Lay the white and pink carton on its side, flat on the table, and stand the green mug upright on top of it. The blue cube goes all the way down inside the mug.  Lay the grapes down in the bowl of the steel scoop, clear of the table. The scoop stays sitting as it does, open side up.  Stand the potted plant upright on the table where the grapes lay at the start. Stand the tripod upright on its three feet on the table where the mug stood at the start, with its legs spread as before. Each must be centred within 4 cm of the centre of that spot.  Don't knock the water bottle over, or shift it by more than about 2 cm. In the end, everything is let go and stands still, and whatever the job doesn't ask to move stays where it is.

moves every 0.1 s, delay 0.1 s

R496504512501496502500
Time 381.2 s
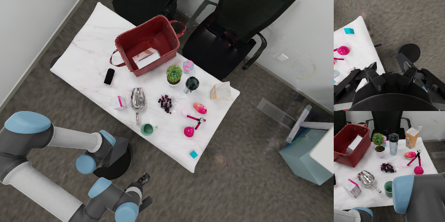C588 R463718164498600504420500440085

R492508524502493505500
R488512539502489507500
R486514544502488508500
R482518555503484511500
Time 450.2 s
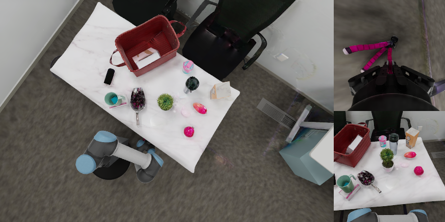C588 R457958197493589545557467575008

R503496496
R503496496
R503497496
R503496496
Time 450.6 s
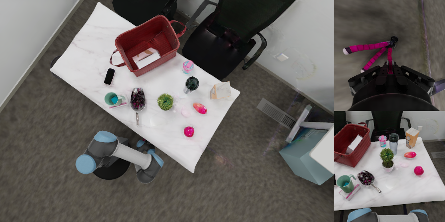C588 R457957197493589545557467575008

R503496495
R503497496
R503498496
R503497496
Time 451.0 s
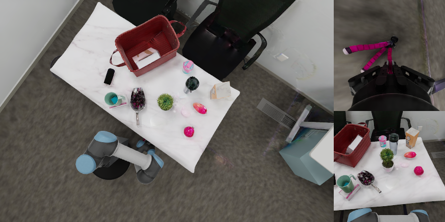C588 R457957196493589545557467575008

R503496496
R503496496
R504497496
R503497496
R503497496
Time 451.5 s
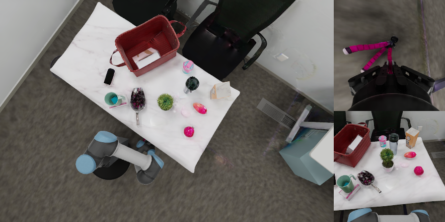C588 R458956196493589545557467575008

R503497496
R503498497
R503498497
R502499497
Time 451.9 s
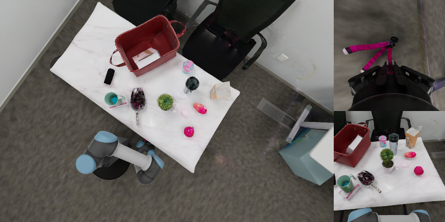C588 R458955195493589545557467575008

R502499498
R501499499
R501499499
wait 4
R501492496
R502484492
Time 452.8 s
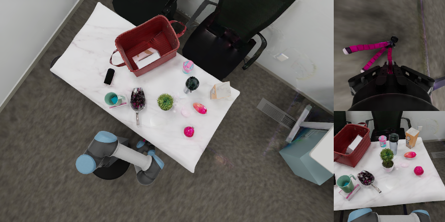C588 R458955195493589545557467575008

R503468484
R504459479
R505450477501498499492
R507448478501497498492
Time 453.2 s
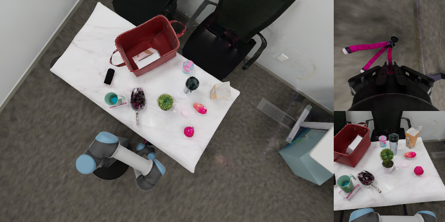C588 R459943189493589545557467575008

R508444481503495497492
R509442482503494496492
R510440484505492495492
R511439486505492495492
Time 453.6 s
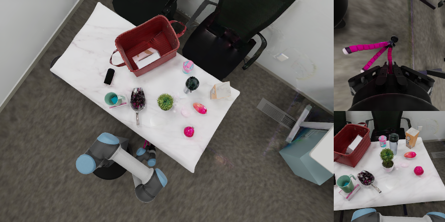C588 R462922182493588548551462577008

R512438487506491495492
R512438487505491494492
R512438486506491494492
R512438486506492494492
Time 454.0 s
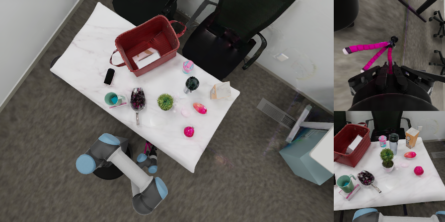C588 R466900177493585553539453580008

R512438486506492495492
R512438487505491495492
R511438487505491495492
R511437488505491494492
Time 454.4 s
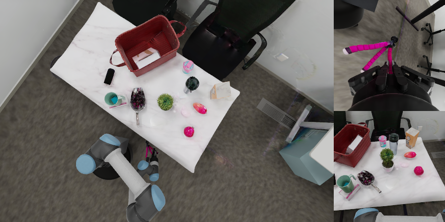C588 R470877172492581558527446580008

R511437489506491494492
R511437490506491494492
R511437491506491495492
R510437492505492495492
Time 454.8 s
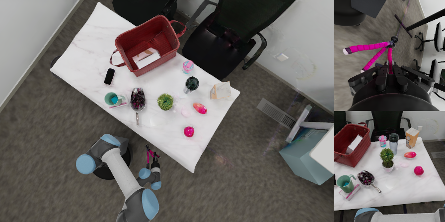C588 R474854168491577563513438578008

R510436493505491494492
R509436495506491494492
R509436496506491494492
R509436497506491495492
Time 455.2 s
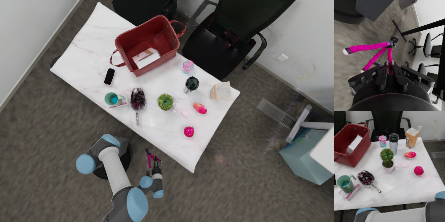C588 R477830166488573567500433574008

R509436498505491494492
R509436499505491494492
R508436501505491494492
R508436502505491495492
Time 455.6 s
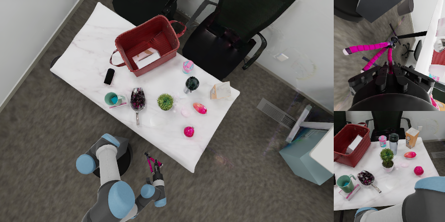C588 R480807165485569571487428568008

R508435502505491494492
R508436502505491494492
R509436505506491494492
R509437508506490494492
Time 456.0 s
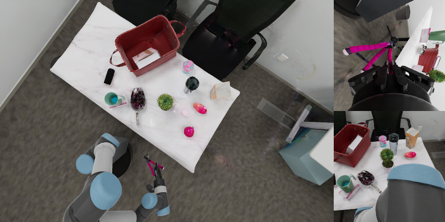C588 R482783166482565573475425561008

R511442519507489493492
R512447528507488493492
R514461542507488493492
R515472550507488493492
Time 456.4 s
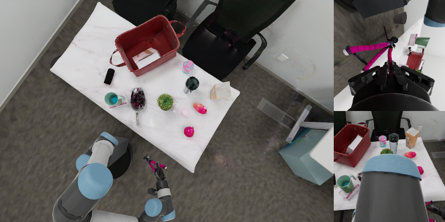C588 R486763173476561576461422550008

R514488557507489493492
R514496557506490494492
R513505558505491494492
R513508558505492495492
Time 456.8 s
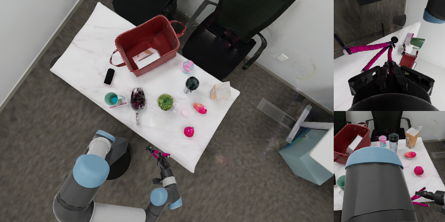C588 R491758193471557577449423537008

R512510558506492495492
R511511558506492496492
R511510553505492496492
R510509549504493496492
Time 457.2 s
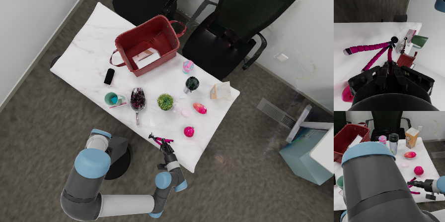C588 R495761214466553577441424526008

R508507536503495497492
R506506527502496498492
R504504513
R502502507
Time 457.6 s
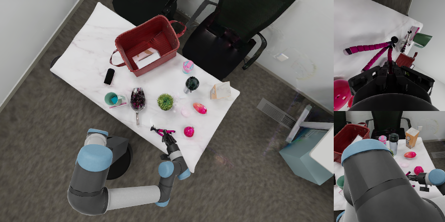C588 R497763227463552577436425520008

R501501501
R501501501
hold
R501501501
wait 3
R500507500
R500513500
R500517501
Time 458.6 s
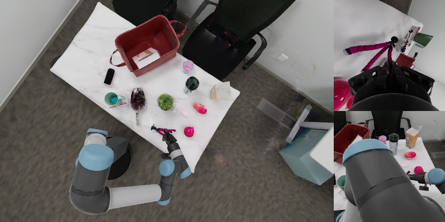C588 R498764227463552577436426520008

R499516501
R499513501
R498510500
R499506500
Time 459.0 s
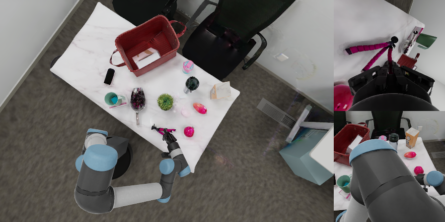C588 R498769228463552577436426520008

R498503500
hold
hold
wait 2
R499500500500500500528
